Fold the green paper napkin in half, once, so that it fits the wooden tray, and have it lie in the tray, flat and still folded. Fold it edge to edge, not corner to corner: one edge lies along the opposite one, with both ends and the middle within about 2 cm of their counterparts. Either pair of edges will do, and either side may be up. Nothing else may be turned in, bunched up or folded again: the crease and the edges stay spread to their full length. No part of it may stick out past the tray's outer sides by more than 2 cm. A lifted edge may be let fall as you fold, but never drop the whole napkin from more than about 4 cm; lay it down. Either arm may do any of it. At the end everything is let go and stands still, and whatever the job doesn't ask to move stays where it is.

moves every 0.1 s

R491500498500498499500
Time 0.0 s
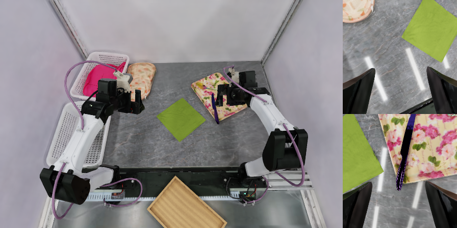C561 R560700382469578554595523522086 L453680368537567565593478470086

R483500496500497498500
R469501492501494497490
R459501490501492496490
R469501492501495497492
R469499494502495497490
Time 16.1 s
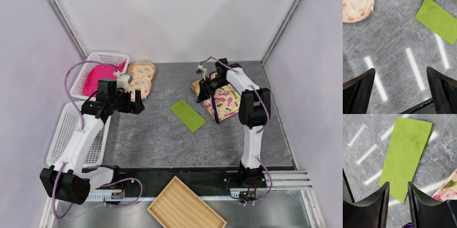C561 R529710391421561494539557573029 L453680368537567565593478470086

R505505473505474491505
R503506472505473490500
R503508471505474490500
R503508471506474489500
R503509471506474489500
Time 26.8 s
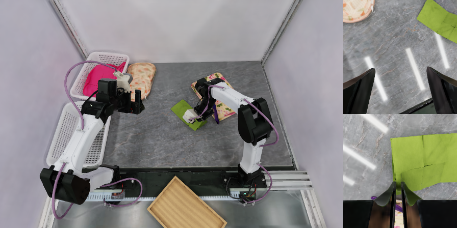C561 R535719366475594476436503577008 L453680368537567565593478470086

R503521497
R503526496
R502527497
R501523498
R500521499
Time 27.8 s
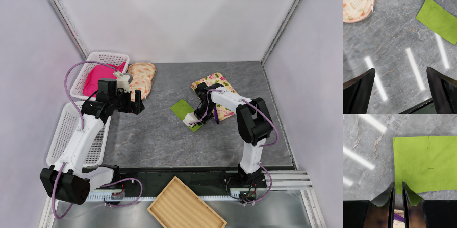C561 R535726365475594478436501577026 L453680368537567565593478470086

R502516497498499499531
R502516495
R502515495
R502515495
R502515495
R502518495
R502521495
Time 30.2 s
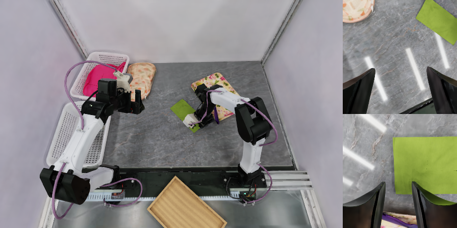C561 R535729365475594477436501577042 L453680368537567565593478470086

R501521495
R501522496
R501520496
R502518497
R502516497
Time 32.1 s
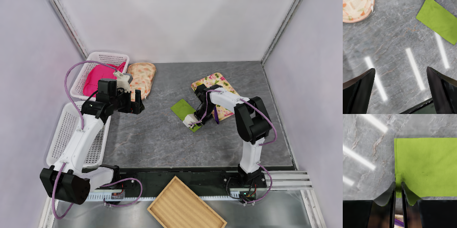C561 R535728365476594476436503577009 L453680368537567565593478470086

R498469500
R499473499
R500478498
R501485497
R500490497
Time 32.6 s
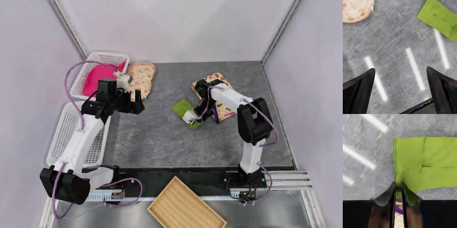C561 R535721366476594476436503577009 L453680368537567565593478470086

R500493498
R499494498
R499494500
R499494500
R499494500
R499494500
R499494500
R499494500
R499494501
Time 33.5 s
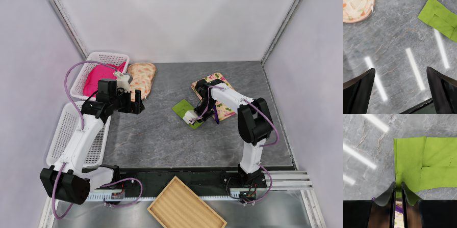C561 R535720365476594476436503577009 L453680368537567565593478470086

R499495501
R499497501
hold
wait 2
R498490501
R497479501501500501492
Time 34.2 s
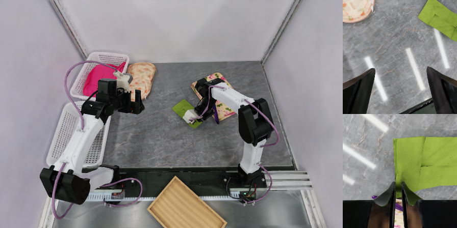C561 R535719365476594476436503577009 L453680368537567565593478470086

R495465500503500503492
R495456497505500505492
R492446490507500507492
R488439486509500509492
R482437478510499512492
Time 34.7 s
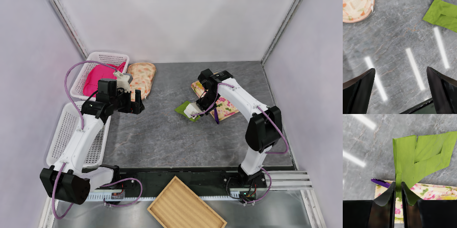C561 R533699366469594488436488576009 L453680368537567565593478470086

R476437472511499513492
R471442465510498513492
R467445463510498513492
R462452459507498512492
R460457457505498510492
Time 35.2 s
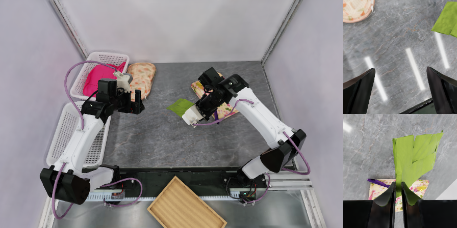C561 R525677354457590501435468569009 L453680368537567565593478470086

R462468460503499507492
R466476466501501505492
R471483471501503502492
R480490484500504501492
R478491483501503500492
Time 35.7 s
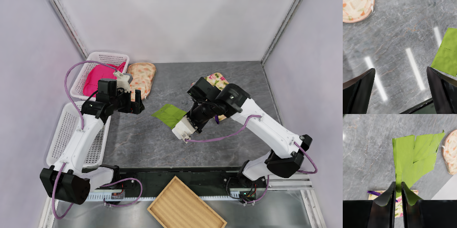C561 R513665336450587500434461564009 L453680368537567565593478470086

R477493481501503500492
R471492474
R474496481
R474499483500503499492
R472502483500503499492
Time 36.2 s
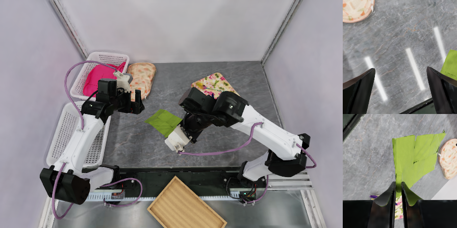C561 R506660325450586500433461563009 L453680368537567565593478470086

R467501474
R471502480
R472502480501503500492
R471504480501504500492
R466504472501502500492
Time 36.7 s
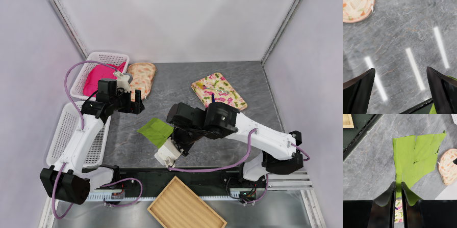C561 R500659315450587499431462561009 L453680368537567565593478470086

R470505477
R471507478501503501492
R471508477501504501492
R467509468502502501492
R468507475501502502492
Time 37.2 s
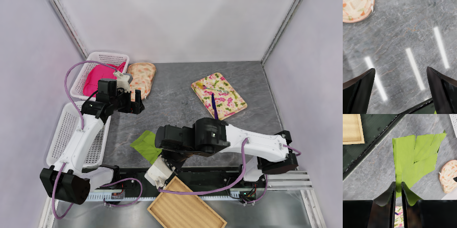C561 R493661300453588496427464558009 L453680368537567565593478470086

R470510475501503502492
R472511474500504502492
R470512465500503502492
R475518459497503500492
R482522460495504498492
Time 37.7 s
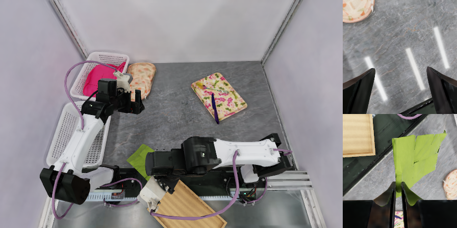C561 R490665287458590494425469558009 L453680368537567565593478470086

R488522467494505497492
R497528471493505495492
R505536472492504492492
R507537476492503492492
R511533473490502493492
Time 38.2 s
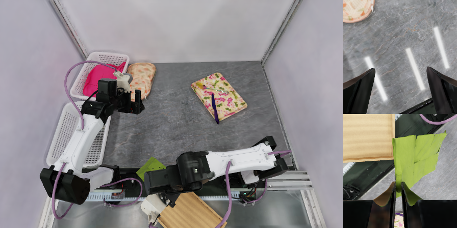C561 R495675278469595490424482562009 L453680368537567565593478470086

R512527470488502495492
R509522473489502497492
R510525471489501496492
R511529470489501496492
R508527473491501497492
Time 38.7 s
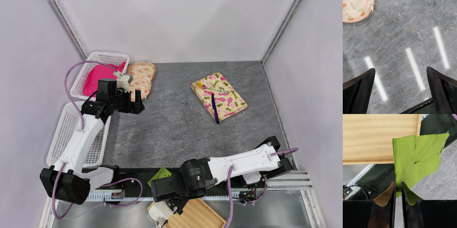C561 R504683271479596481424496565009 L453680368537567565593478470086

R510528472492501499492
R509529471493501500492
R506525475494501501492
R507527474495501502492
R506530473495501503492
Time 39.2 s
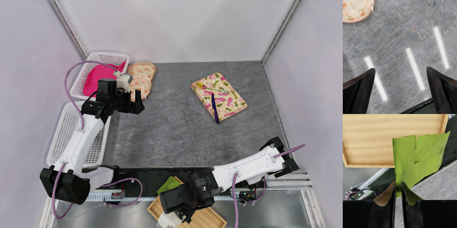C561 R511690265483596477424502565009 L453680368537567565593478470086

R504527477496501503492
R505528476496501503492
R504529475497502504492
R510536473497502504492
R513538472498502504492
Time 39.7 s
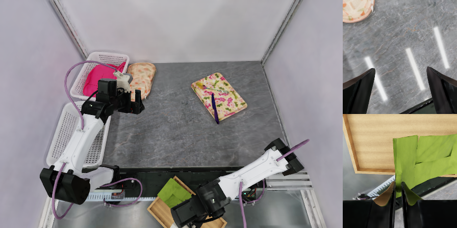C561 R521701257486596475423505563009 L453680368537567565593478470086

R510537474498503505492
R507536475498504506492
R506534475498504506492
R505533476499504506492
R504530477498504506492
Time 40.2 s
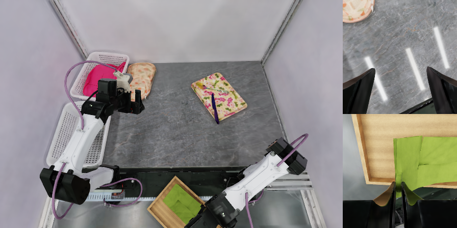C561 R529712250486596475423505563009 L453680368537567565593478470086

R504529479498504506492
R504528481498504505492
R504526481499503505492
R502523482499503505492
R501522484499503505492
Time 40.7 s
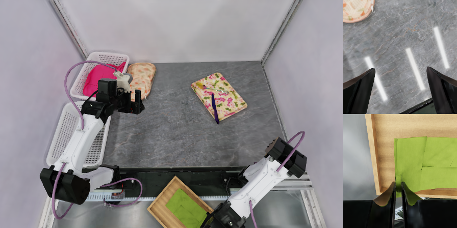C561 R534719244485595474423505563009 L453680368537567565593478470086

R498520490500503504492
R496517494500503503492
R494514496500503503492
R495514497501502503492
R495514498501502502518
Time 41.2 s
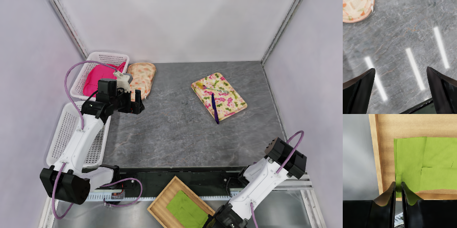C561 R535720242483595473424504564009 L453680368537567565593478470086

R496514499501501502518
R496513499501501502517
R496513499
R496513499
R496513499
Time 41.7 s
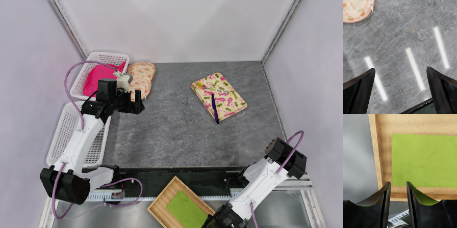C561 R535720242483595473424504565026 L453680368537567565593478470086

R496513499
R496502500
R496488499499501503500
R495467502497501505515
R494451505495500506515
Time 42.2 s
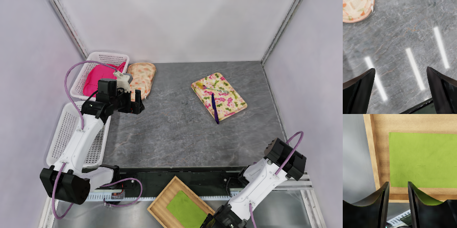C561 R535721243481595474424503565035 L453680368537567565593478470086

R490435515494500507540
R487430525493500507540
R488439538495499505538
R492450543496497502515
R499467534498495500505
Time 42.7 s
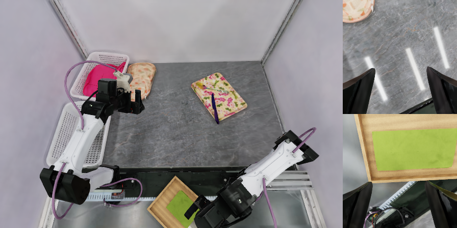C561 R527700254470590468429501570085 L453680368537567565593478470086

R503478521498493499500
R505485510498492499500
R504486505497492500500
R501484504497494501500
R499482505496496502500
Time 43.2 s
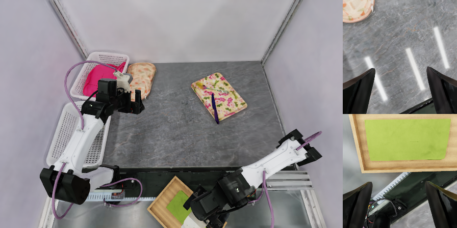C561 R527698259473591468426502567085 L453680368537567565593478470086

R499483503496496502500
R499484501496496502500
R500486498497496502500
R501487496497496502500
R500487496497497502500
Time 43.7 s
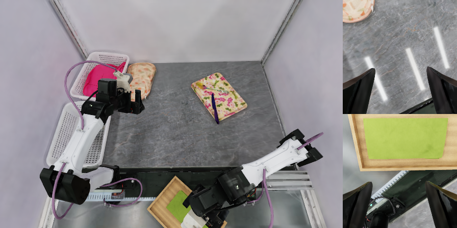C561 R527697261473591468426502567085 L453680368537567565593478470086

R500487497497497502500
R500487497497498502500
R500487497497498502500
R500487497496498502500
R499487497496498502500
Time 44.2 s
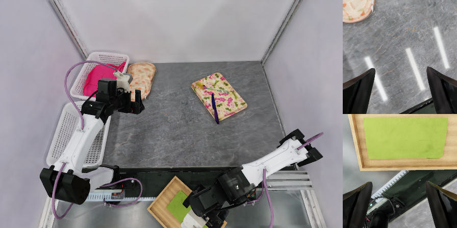C561 R527697261473591468426502567085 L453680368537567565593478470086

R499487497496498502500
R500487496497497502500
R500487496497497502500
R500487496497497502500
R499488497497498502500
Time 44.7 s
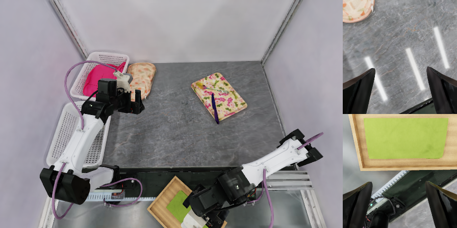C561 R527697261473591468426502567085 L453680368537567565593478470086

R499488497497498502500
R499488497497498503500
R499488497497498502500
R499488498497498502500
R499488498497498502500
R499488497497498502500
R500488497497497502500
R500488497497497502500
R499488497497498502500
R499488497497498502500
done
